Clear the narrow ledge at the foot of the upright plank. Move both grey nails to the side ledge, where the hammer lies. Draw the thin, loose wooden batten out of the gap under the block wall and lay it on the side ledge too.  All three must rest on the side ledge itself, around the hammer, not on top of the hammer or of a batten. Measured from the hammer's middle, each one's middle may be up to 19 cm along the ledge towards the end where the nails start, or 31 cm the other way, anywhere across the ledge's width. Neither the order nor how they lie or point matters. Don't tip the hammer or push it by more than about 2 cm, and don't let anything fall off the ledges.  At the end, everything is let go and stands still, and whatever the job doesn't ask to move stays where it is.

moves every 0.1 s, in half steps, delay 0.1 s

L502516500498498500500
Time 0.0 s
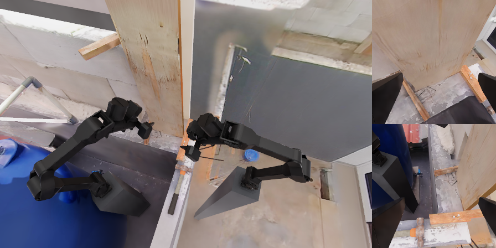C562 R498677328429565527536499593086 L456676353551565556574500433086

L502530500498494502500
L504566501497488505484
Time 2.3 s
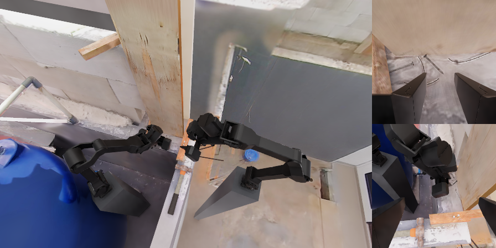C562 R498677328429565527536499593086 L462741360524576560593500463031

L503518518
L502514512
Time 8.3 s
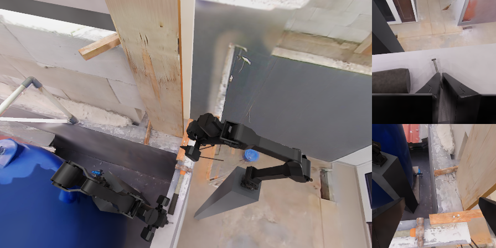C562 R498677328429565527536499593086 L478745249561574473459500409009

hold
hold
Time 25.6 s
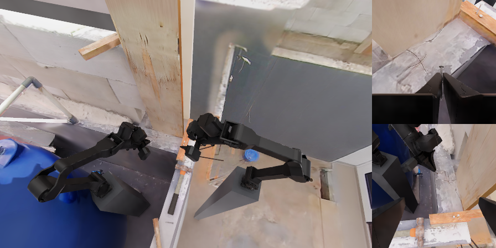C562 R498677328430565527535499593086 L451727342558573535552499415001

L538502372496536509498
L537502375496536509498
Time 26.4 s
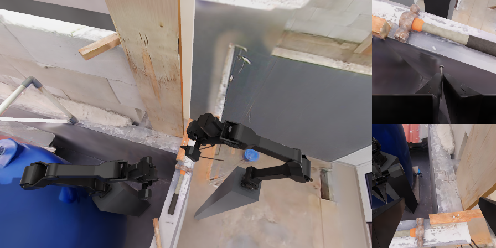C562 R498677328430565527535499593086 L466727292557582502504500400001

L539502376500534510498
L537500377502534510498
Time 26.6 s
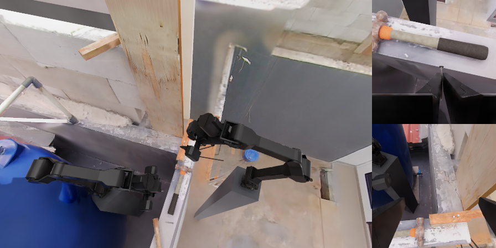C562 R498677328430565527535499593086 L470727279554584495491500400001

L534510381502534508498
L531520386502534508499
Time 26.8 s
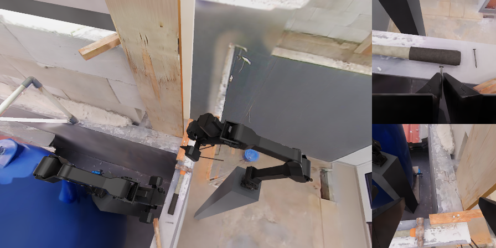C562 R498677328430565527535499593086 L473727267550586489479500402001

L522544404501530506498
L515558420500526502499
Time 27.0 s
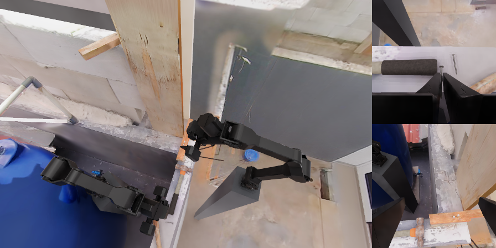C562 R498677328430565527535499593086 L476730256547587485468500405001

L506566446500520502498
L502562461500514502499
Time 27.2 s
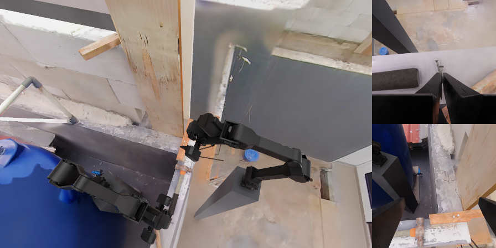C562 R498677328430565527535499593086 L477736249545587481460500408001

L500546480500508500498
L500530490
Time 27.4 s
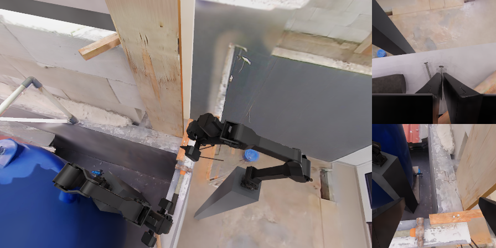C562 R498677328430565527535499593086 L477742246544588479456500410001

L500514498
L500504500
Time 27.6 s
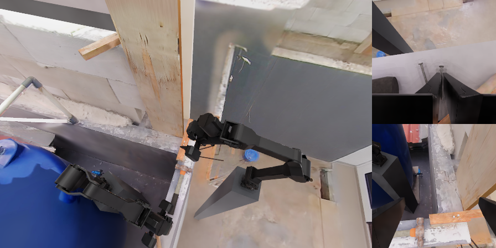C562 R498677328430565527535499593086 L478744245544587478456500410001

L498504500
L498504500
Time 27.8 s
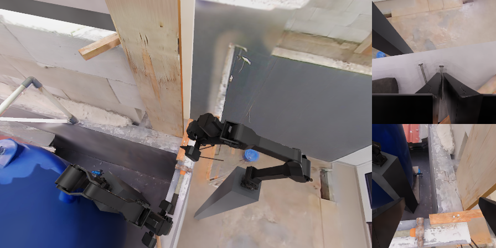C562 R498677328430565527535499593086 L478744245544587478456500410001

L496504501
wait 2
L498502502500500502514
L500502500500500502512
L498502500500500502510
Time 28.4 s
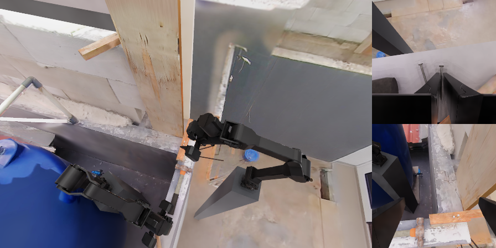C562 R498677328430565527535499593086 L477745245544587479456500410010

L504496499
L502496500
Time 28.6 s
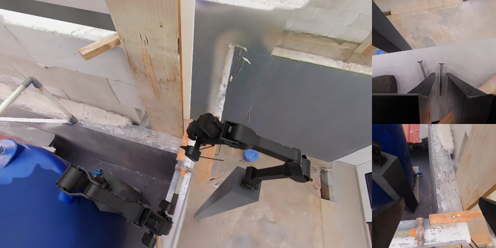C562 R498677328430565527535499593086 L477745245543588479456500410012

hold
hold
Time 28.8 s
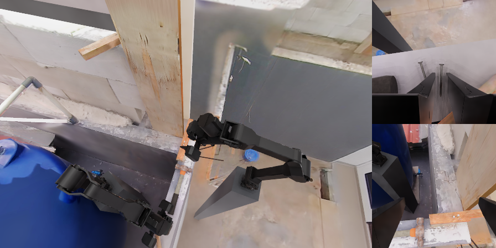C562 R498677328430565527535499593086 L477745245543588479456500410012

L500488500
L500478500
L498448502500500498507
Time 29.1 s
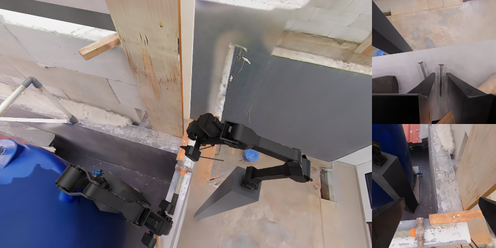C562 R498677328430565527535499593086 L477744245543588479456500410012

L495426505500500498507
L484412513500500500524
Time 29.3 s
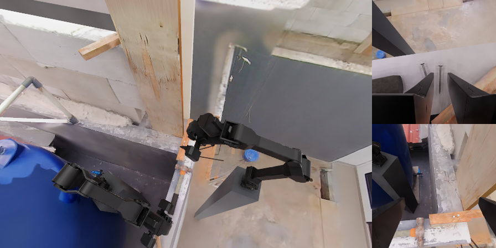C562 R498677328430565527535499593086 L477738245543587479456500410017

L478410523500500500520
L478424523500500500525
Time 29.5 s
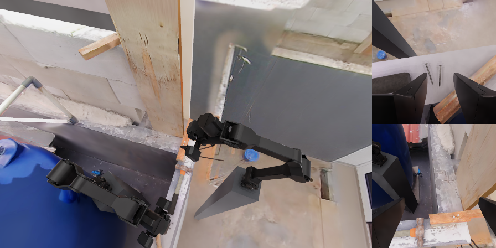C562 R498677328430565527535499593086 L475729247544587479456500410036

L480438520500500500513
L484462513500500500513
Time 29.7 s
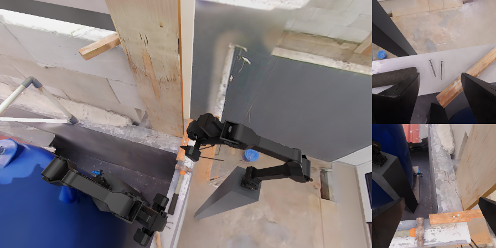C562 R498677328430565527535499593086 L473722249544587479456500410052

L491476508
L496490503
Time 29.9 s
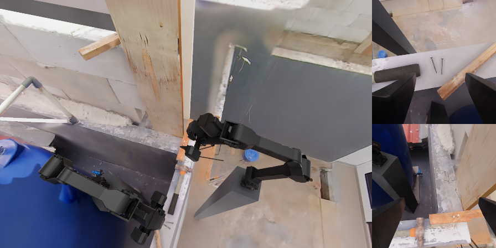C562 R498677328430565527535499593086 L472718251544587479456500410058

L498494502
hold
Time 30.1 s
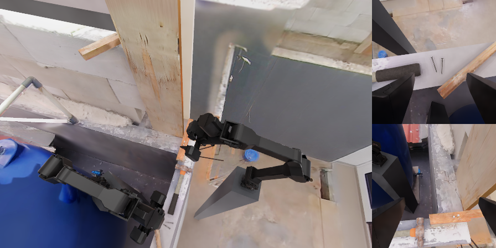C562 R498677328430565527535499593086 L472717251544587479456500410059

hold
hold
